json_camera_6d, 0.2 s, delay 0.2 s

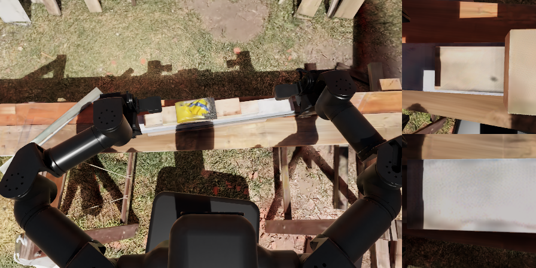R 380 -117 1034, -1 26 97, -14 -96 25, 105. L -258 -38 978, -1 26 97, 14 96 -26, 104. Camera 1015, 0 -26 -97
{"right": {"position": [0.380, -0.117, 1.034], "rotation": [-0.991, 0.129, -0.041, -0.135, -0.958, 0.253], "gripper": 0.105}, "left": {"position": [-0.258, -0.038, 0.978], "rotation": [0.990, -0.137, 0.046, 0.144, 0.955, -0.258], "gripper": 0.104}}

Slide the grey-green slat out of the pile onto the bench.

{"right": {"position": [0.381, -0.116, 1.040], "rotation": [-0.991, 0.128, -0.040, -0.134, -0.958, 0.255], "gripper": 0.105}, "left": {"position": [-0.258, -0.037, 0.984], "rotation": [0.990, -0.135, 0.044, 0.142, 0.956, -0.257], "gripper": 0.104}}
